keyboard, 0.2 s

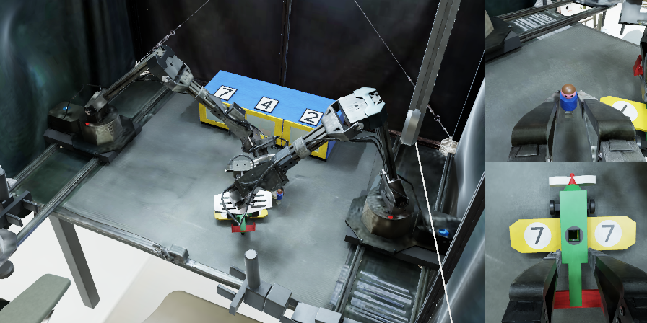R 0 1038 902, -3 90 43, 100 0 8, 28. L 106 1020 965, 39 26 -88, -91 -2 -41, 18. Camera 1076, 0 68 73, 100 0 0

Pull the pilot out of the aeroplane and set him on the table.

R> x28 L> d2 f5 w1 x18
